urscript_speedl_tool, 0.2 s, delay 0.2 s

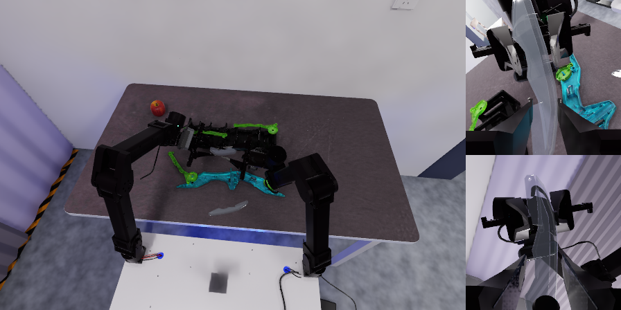R -22 738 518, -98 -15 15, -19 40 -89, 34. L -66 761 542, 93 35 -14, -32 54 -78, 25. Camera 941, 0 82 57, 100 0 0

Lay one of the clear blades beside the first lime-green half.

speedl(in_tool([0.013, -0.014, -0.107, 0.04, 0.03, -0.05]), a=5) # right
rq_move(157) # right
speedl(in_tool([-0.036, 0.022, -0.033, -0.10, -0.07, 0.06]), a=5) # left
rq_move(221) # left
